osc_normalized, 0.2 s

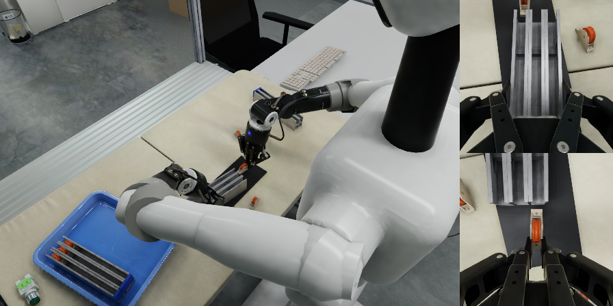R 379 -137 47, 4 21 -98, 98 -20 0, 13. L 390 22 43, -10 -53 -84, -98 17 0, 64. Camera -22 428 881, 43 -50 -75, -76 -65 0

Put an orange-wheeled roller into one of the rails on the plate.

[0.006, 0.005, -0.001, -0.004, -0.001, 0.015, 1.00, 0.000, 0.000, 0.000, 0.000, 0.000, 0.000, 0.48]
